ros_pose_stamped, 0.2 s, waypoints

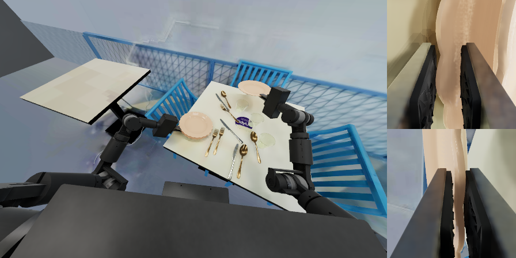R 775 -381 148, 92 19 -33, -32 -6 -94, 4. L 542 130 21, 32 -70 -64, 27 -58 77, 11. Base. Head 6 54. Camera 152 8 609, 56 6 -82, 10 -99 0
right_pose: {position: {x: 0.7747, y: -0.3807, z: 0.1478}, orientation: {x: -0.631, y: 0.516, z: -0.364, w: 0.451}}
right_gripper: {position: 0.0044}
left_pose: {position: {x: 0.5424, y: 0.1302, z: 0.0208}, orientation: {x: 0.884, y: 0.194, z: 0.092, w: 0.416}}
left_gripper: {position: 0.0107}
base: {forward: 0.0000, left: 0.0000, turn_left: 0.000}
head: {pan: 0.100, tilt: 0.950}

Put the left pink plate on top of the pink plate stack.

right_pose: {position: {x: 0.7711, y: -0.3699, z: 0.1543}, orientation: {x: -0.634, y: 0.509, z: -0.373, w: 0.448}}
right_gripper: {position: 0.0000}
left_pose: {position: {x: 0.5424, y: 0.1303, z: 0.0206}, orientation: {x: 0.884, y: 0.194, z: 0.092, w: 0.416}}
left_gripper: {position: 0.0000}
head: {pan: 0.100, tilt: 0.947}
